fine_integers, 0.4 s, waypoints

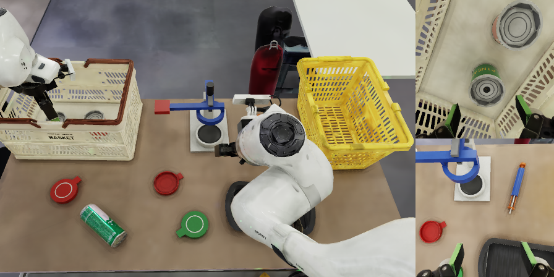R 415 -112 190, 47 4 -88, 9 -100 0, 88. L 606 461 116, 0 0 -100, -82 -57 0, 88. Camera -10 -4 864, 57 -2 -82, -2 -100 2
41529,-11193,18968,-30244,-1295,-7560,8760,60556,46121,11595,27811,-14596,-76,8760

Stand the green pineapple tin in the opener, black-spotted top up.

41524,-11186,18946,-30243,-1306,-7555,8760,60455,46153,5591,27809,-14599,-59,8738
